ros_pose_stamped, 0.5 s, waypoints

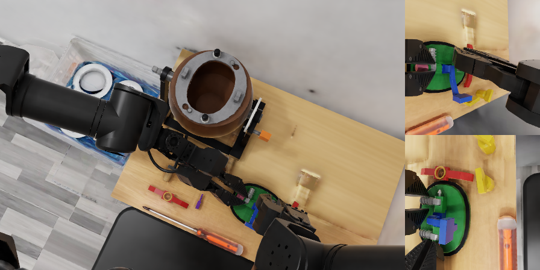R 309 -140 44, 33 0 -94, -1 100 -1, 19. L 291 -64 35, -6 -77 -63, -100 7 0, 10. Camera 211 -4 884, 21 9 -97, 42 -91 0
right_pose: {position: {x: 0.3092, y: -0.1398, z: 0.0440}, orientation: {x: -0.004, y: 0.986, z: -0.002, w: 0.166}}
right_gripper: {position: 0.0190}
left_pose: {position: {x: 0.2907, y: -0.0641, z: 0.0352}, orientation: {x: 0.616, y: -0.661, z: 0.291, w: 0.314}}
left_gripper: {position: 0.0104}

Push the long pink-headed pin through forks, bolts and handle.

right_pose: {position: {x: 0.3166, y: -0.1377, z: 0.0477}, orientation: {x: -0.002, y: 0.984, z: 0.001, w: 0.177}}
right_gripper: {position: 0.0180}
left_pose: {position: {x: 0.2918, y: -0.0616, z: 0.0324}, orientation: {x: 0.617, y: -0.661, z: 0.290, w: 0.313}}
left_gripper: {position: 0.0000}
